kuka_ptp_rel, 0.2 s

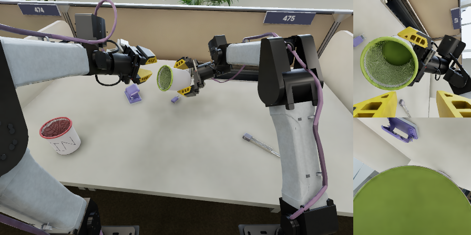R joints 11 135 111 -34 -64 85, 490 21 138, 5 93 -37, -79 -20 -59, 83. L joints -1 88 63 -8 45 -54, 416 108 236, 59 -71 -37, 7 -42 91, 38. Camera -89 33 505, 72 -1 -70, -1 -100 0

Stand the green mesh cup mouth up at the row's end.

R: PTP_REL {A1 -0.01, A2 0.15, A3 0.16, A4 -0.07, A5 0.00, A6 -0.03}
R: GRIP(77.4)
L: PTP_REL {A1 -0.15, A2 0.14, A3 0.37, A4 0.06, A5 -0.50, A6 -0.08}
L: GRIP(37.6)
